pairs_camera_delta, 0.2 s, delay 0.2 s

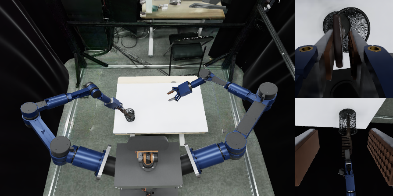R 166 -9 1352, -73 40 55, 11 87 -49, 51. L -203 84 1401, 36 34 87, 92 -26 -28, 13. Camera 1449, -1 -49 -87

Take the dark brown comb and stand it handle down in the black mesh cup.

R: position x=+3 y=-1 z=+1 rotation rx=+0.1 ry=+0.0 rz=+0.1 grip=+2 | L: position x=-10 y=-9 z=-22 rotation rx=+0.0 ry=+0.1 rz=-0.1 grip=+62
